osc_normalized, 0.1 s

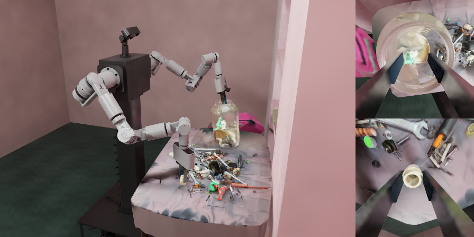R 477 -304 51, -1 -1 -100, 77 -64 0, 33. L 550 331 288, 24 -6 -97, -2 -100 6, 47. Camera 950 -1676 919, -32 88 -34, 94 34 0

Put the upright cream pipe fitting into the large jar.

[-0.001, 0.000, 0.010, 0.000, 0.000, 0.000, 0.44, -0.005, 0.003, 0.029, 0.000, 0.000, 0.000, 0.01]
